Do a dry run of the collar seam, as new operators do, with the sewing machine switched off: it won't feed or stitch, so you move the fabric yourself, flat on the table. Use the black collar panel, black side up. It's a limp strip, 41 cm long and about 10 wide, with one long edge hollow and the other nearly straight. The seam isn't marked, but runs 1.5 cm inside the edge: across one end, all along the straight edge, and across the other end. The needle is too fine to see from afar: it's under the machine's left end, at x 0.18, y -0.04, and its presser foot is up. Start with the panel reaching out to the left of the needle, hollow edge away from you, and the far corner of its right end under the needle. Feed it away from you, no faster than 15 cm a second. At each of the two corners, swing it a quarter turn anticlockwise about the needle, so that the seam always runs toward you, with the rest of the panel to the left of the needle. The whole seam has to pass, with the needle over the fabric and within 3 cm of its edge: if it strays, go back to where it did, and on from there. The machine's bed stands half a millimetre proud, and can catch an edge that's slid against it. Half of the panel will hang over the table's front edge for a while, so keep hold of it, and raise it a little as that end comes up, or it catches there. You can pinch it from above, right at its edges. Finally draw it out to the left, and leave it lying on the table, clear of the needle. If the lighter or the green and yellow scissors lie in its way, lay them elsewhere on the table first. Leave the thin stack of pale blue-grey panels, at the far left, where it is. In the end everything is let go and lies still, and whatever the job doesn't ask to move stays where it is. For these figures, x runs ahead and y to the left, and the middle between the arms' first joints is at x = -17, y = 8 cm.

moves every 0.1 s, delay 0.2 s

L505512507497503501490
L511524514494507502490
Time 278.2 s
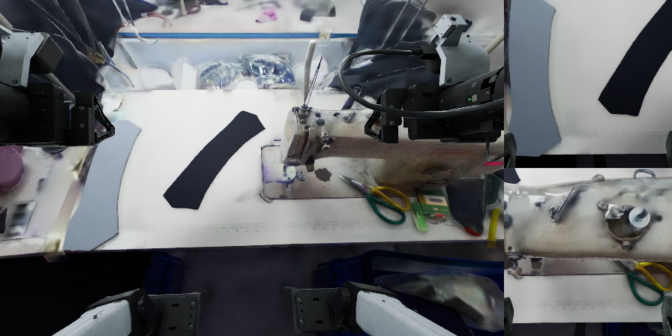C561 R560568306497589545600502503098 L434567301498589546600500505098

L514534520492509502495
L514537524491510503491
L512535526492509504491
L512533526494510504495
L513533525494510504490
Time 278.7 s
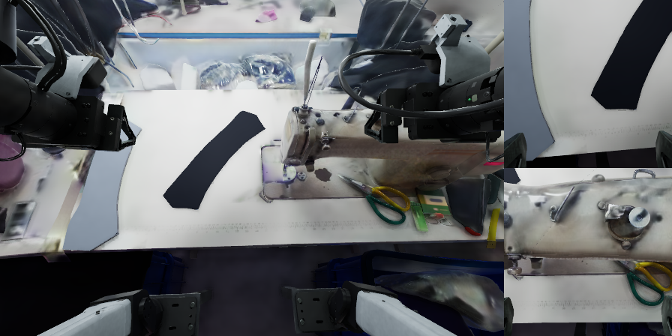C561 R560568306497589545600502503098 L439578305502593536600500495082

L513535525493510504490
L513534525493510504495
L513536525493511504490
L513536524492511504490
L514536523492511504495
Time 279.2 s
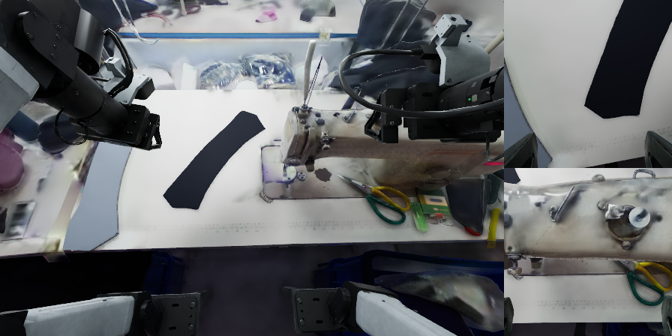C561 R560568306497589545600502503098 L445592314502597524598502481068

L514536523492511504491
L514533525493511504491
L514530526494511503495
L514529527494511503490
L514531525493511503490
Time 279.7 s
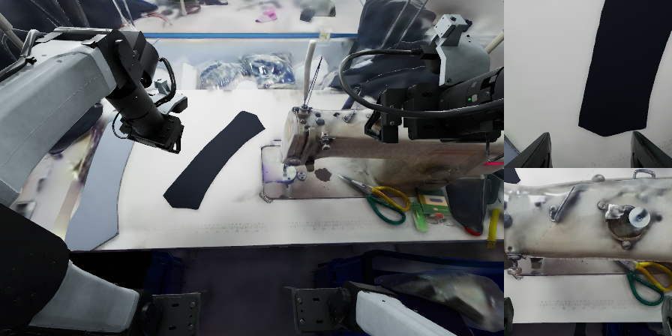C561 R560568306497589545600502503098 L451608321501600509595502468052

L513529523493511503495
L509521516495509503500
L508516513496508502491
L506513511496506502491
L506513511496506502494
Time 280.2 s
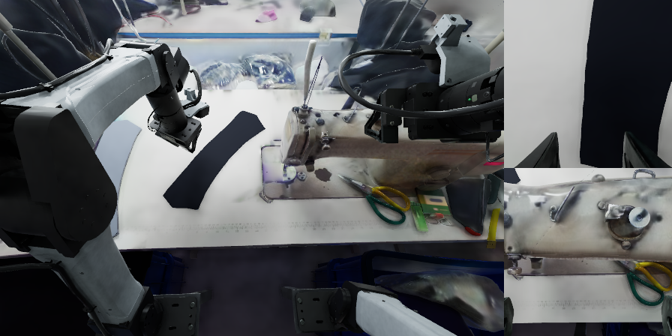C561 R560568306497589545600502503098 L457621330499600500590501456041

L506514508495505502500
L505512504495505502500
L503509503495504502500
L503507501495504502500
L502508500495503502500
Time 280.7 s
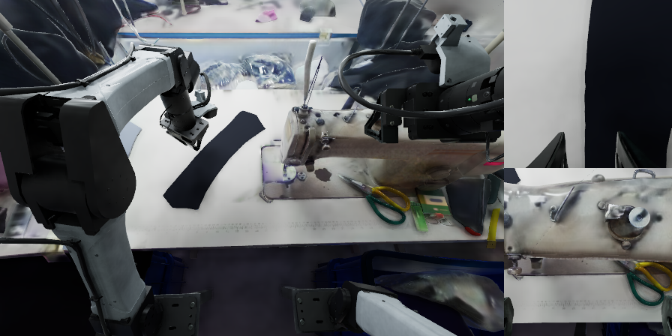C561 R560568306497589545600502503098 L459626335498600498587501451033

L502508500495504502500
L502508499495503501500
L501506499496503501500
L501503497496502501500
L501502497496502501500
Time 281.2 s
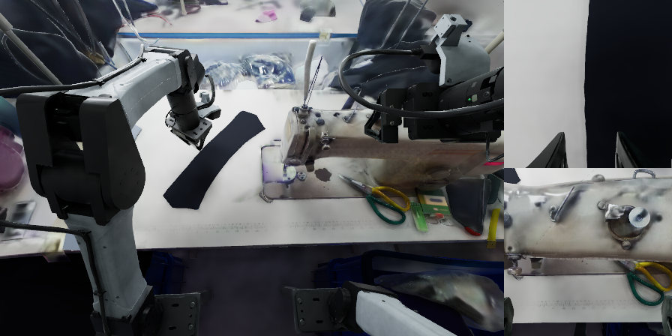C561 R560568306497589545600502503098 L460629337497600496586501448033

L500501497497501501500
L500502496497501501500
L500502495497501501500
L500502496497501501500
L500502497
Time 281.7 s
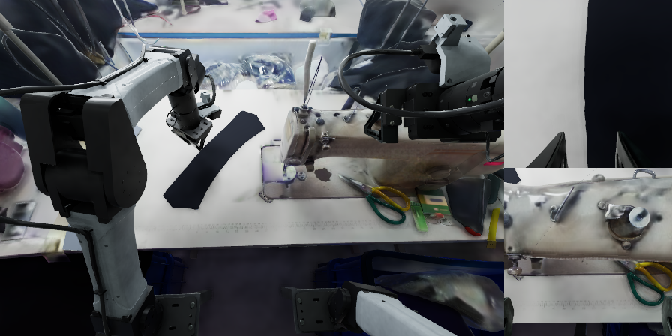C561 R560568306497589545600502503098 L461629337497600495585500448033

hold
hold
hold
hold
hold
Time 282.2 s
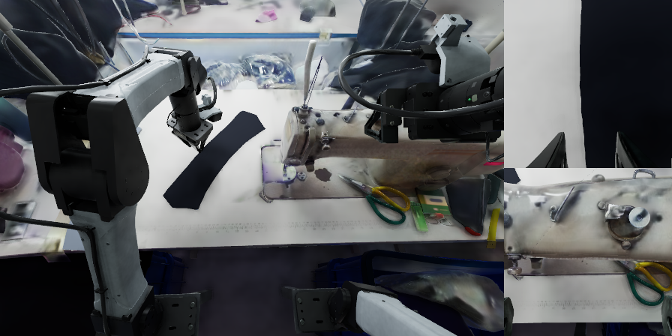C561 R560568306497589545600502503098 L461630336496600493585500447033

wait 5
L500508501
L500515501
L500521501
L500521498
L500521498
L500519499
L500519499
L500517499
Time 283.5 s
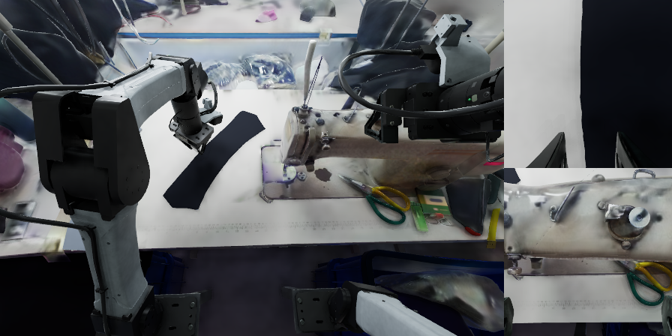C561 R560568306497589545600502503098 L461634336496600494585500447033

L499517498
L499516497
L499517497
L499516497
L499514497
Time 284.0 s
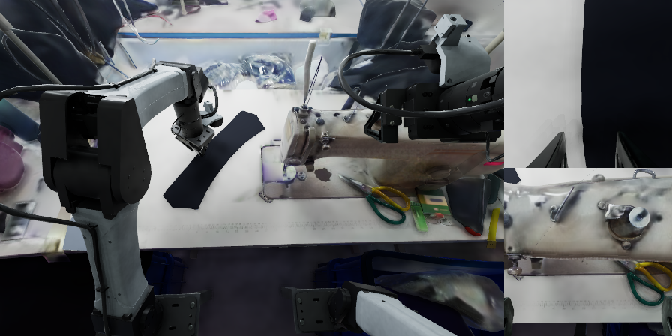C561 R560568306497589545600502503098 L461637337496600494585500447033

L499511496
L499509496
L499508496
L499508496
L499507496
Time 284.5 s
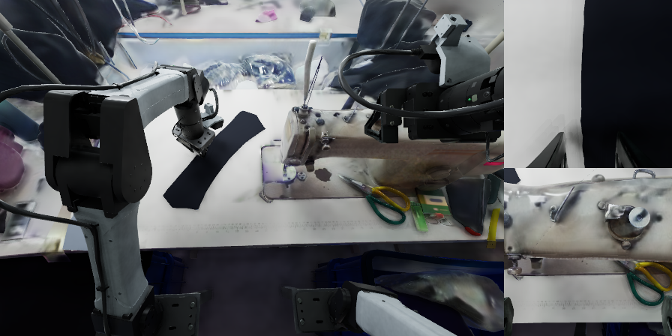C561 R560568306497589545600502503098 L461639337496600494585500447033

L500505498
L500503499
L500502499
L500502499
L500502499
L500502499
L500502499
L500502499
L500502499
L500502499
L500502499
L500505499
L500508499
L500510498
L499509498
L500509498
L500509498
L500509498
L500509498
L499509498
L499509498
L500509498
L500509498
L500509498
L500509498
L500509498
L499509498
L500505498
L500500498
L500500498499500500495
L500500498499500500495
L499500499499500500490
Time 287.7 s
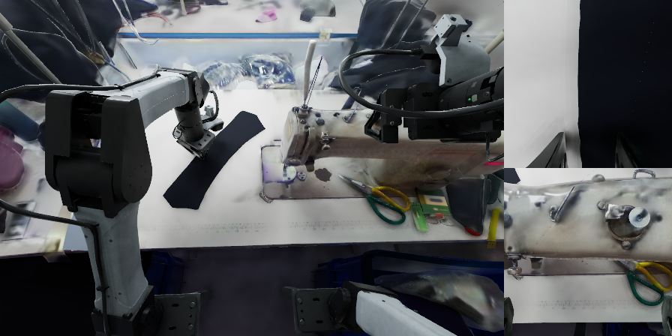C561 R560568306497589545600502503098 L461640336496600493585500447032

L499500500500500500490
L499500501500500500490
L498500501500500500490
L499501501500500500490
L499501500500500500492
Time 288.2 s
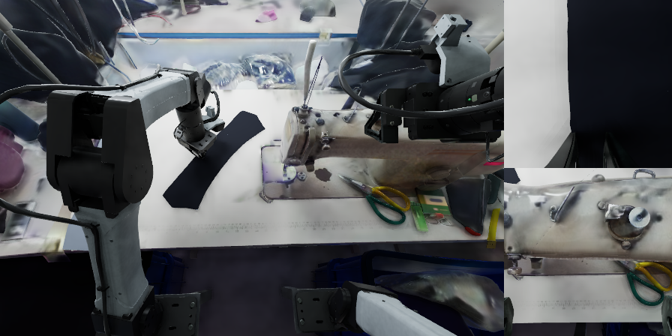C561 R560568306497589545600502503098 L461640336496600493584500446017

L501501499499500499494
L502501498499500499495
L502501498499500499495
L502501498499500499495
L503499498499495499505
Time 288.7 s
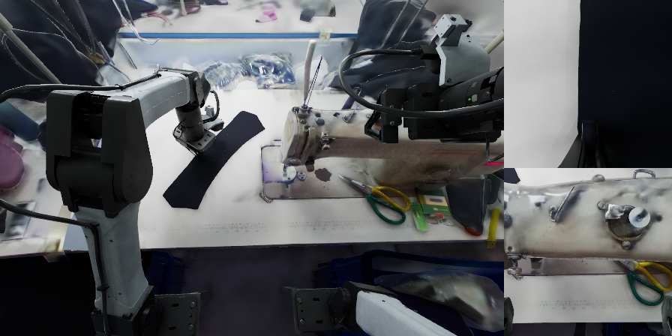C561 R560568306497589545600502503098 L460640336494600494584502446008

L505498498499490499500
L504494499498483498500
L503490500498477498500
L501488503498473497500
L499487505499471497500
L497486507501470498500
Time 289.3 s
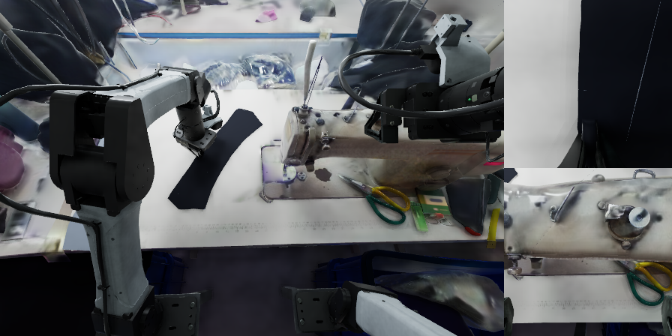C561 R560568306497589545600502503098 L462640336497600491591499458008

L495486509502469500500
L495486510502469501500
L495487511502470501500
L495487512502470501500
L495487511502470501500
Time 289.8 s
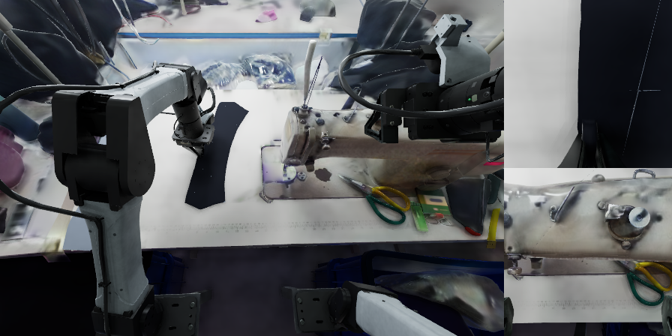C561 R560568306497589545600502503098 L462640337502599489599497489008

L495487512502470501500
L495487512502471502500
L494487512502471502500
L494487512502471502500
L494487512502470502500
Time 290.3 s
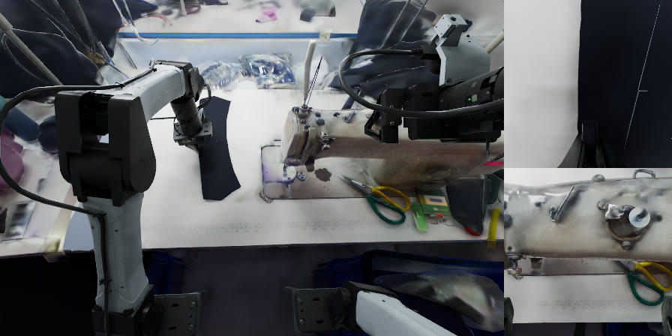C561 R560568306497589545600502503098 L462640339505599489598497521008

L494487513502470502500
L494487513501470502500
L494487513501470502500
L494488513501470502500
L494488513501470502500
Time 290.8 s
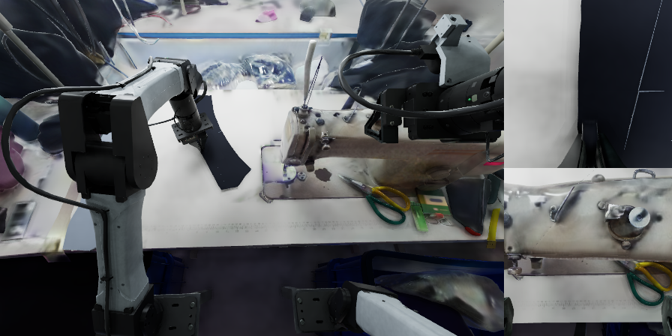C561 R560568306497589545600502503098 L462640342508599490586499550009

L493488514501470502500
L493488514500471502500
L493488515500470502500
L494488515500470503500
L498488514500470503500
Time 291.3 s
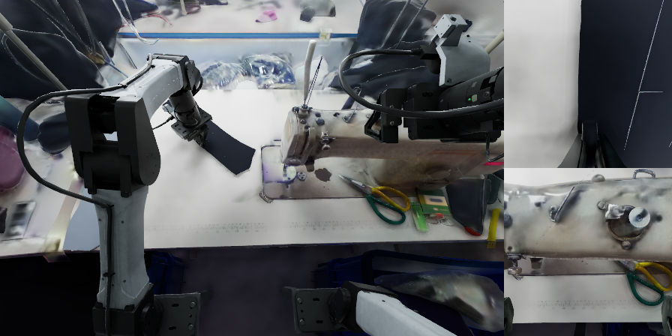C561 R560568306497589545600502503098 L462639346510599491566500575009

L502488514499471503500
L511487514501472502500
L521486515502473502500
L528474513507476500500
L533461515513479499500
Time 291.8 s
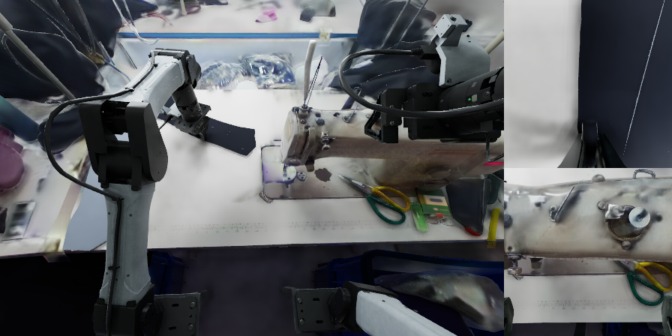C561 R560568306497589545600502503098 L462640352510599493538502592009

L529463503513484498500
L523464495513488498500
L515466485512491498500
L510469481512493499500
L506469491512494499500
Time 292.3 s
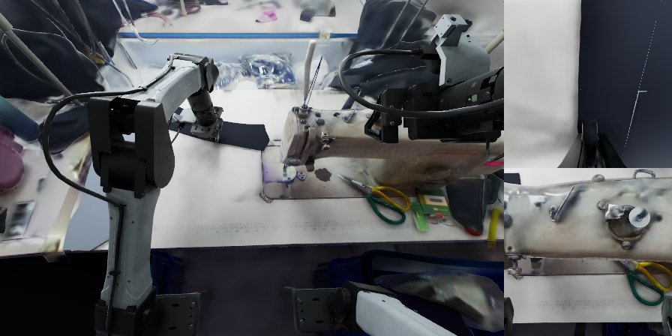C561 R560568306497589545600502503098 L473639348511599496522501598009

L505470491511495499500
L505473487511496499500
L504474483509497499500
L506473479508497499500
L507476478508497499500
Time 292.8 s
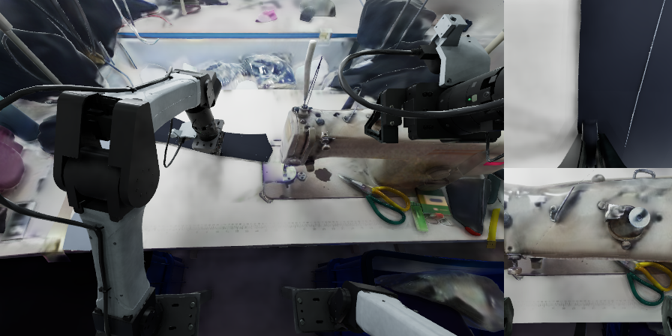C561 R560568306497589545600502503098 L475640335511599497518501598009

L506477479508497499500
L507478477507497500500
L509482476507497500500
L509483479506498500500
L511485479505499501500
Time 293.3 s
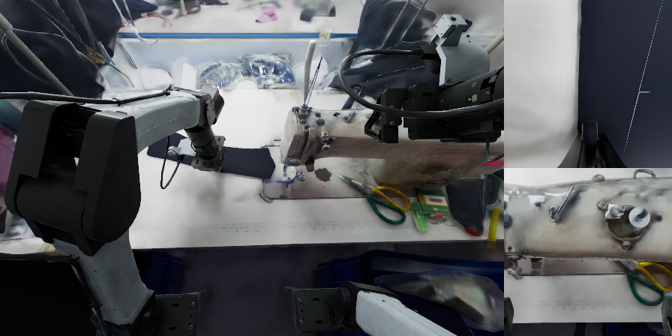C561 R560568306497589545600502503098 L477640321511599496517502598009

L512487484505499502500
L512488484504499502500
L511489484503499502500
L509490488503499502500
L508490491503499502500
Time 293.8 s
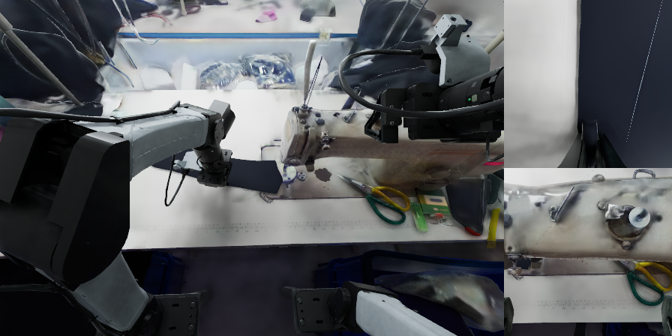C561 R560568306497589545600502503098 L482640311509599496520502598009

L507491492502500501500
L507491493
L506492492
L507492492502500501500
L507493491
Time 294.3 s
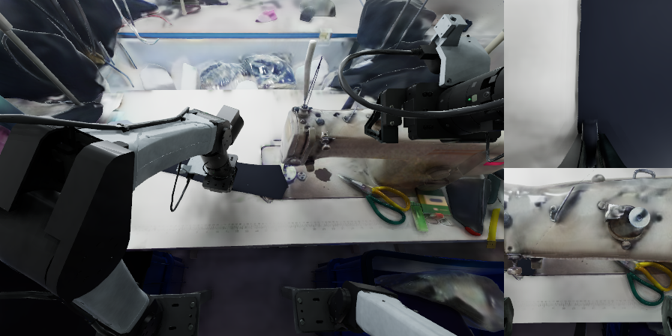C561 R560568306497589545600502503098 L485640309508600497521502598009

L505493493501500502500
L502493494
L500493496
L499493496
L499493496
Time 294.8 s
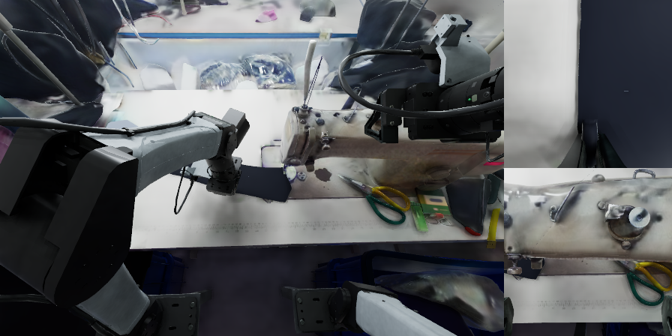C561 R560568306497589545600502503098 L487640307508600497522501597009

L499493496
L498493497
L497493498
L496493500
L497494502
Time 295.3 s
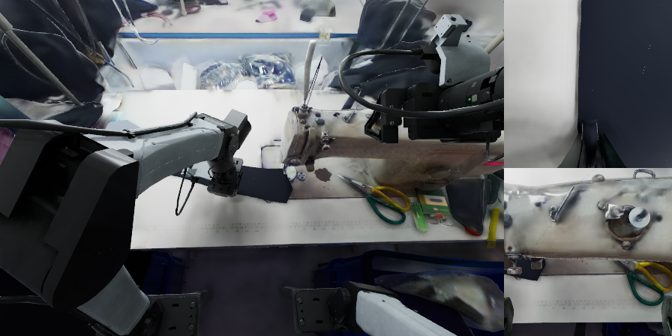C561 R560568306497589545600502503098 L488640306508600496522502598009

L498494504
L500495505
L501496505
L502497505
L502498504
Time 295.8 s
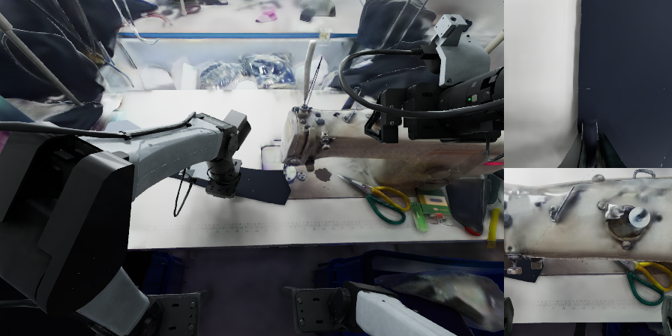C561 R560568306497589545600502503098 L487639305505600496522503598009

L502499504
L502499503
L502499503
L502499503
L502499503
L502499503
L502499503
L502499502
L501499502
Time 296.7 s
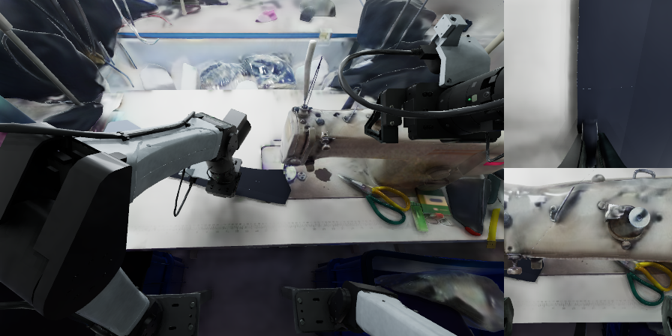C561 R560568306497589545600502503098 L487639305506600497522502598009

hold
hold
hold
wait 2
L500500499500500500517
L501501499500500500517
